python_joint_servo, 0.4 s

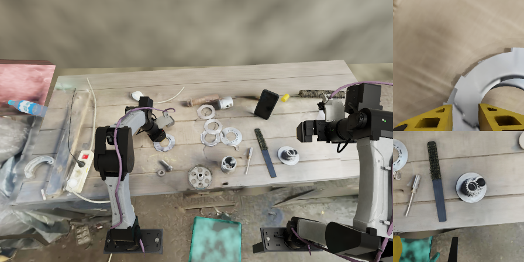R joints -12 76 97 -84 -5 -11, 270 -332 312, 46 0 -89, 0 -100 0, 94. L joints -3 125 89 -43 15 49, 447 224 19, 18 -26 -95, -81 -59 1, 19. Camera -83 47 898, 53 1 -85, -1 -100 -1
right.servo_j([-0.211, 1.333, 1.693, -1.466, -0.093, -0.188])
right.gripper.move(0.094)
left.servo_j([-0.057, 2.181, 1.555, -0.748, 0.253, 0.863])
left.gripper.move(0.019)

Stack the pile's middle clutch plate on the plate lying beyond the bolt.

left.servo_j([-0.049, 2.157, 1.553, -0.755, 0.267, 0.872])
left.gripper.move(0.032)
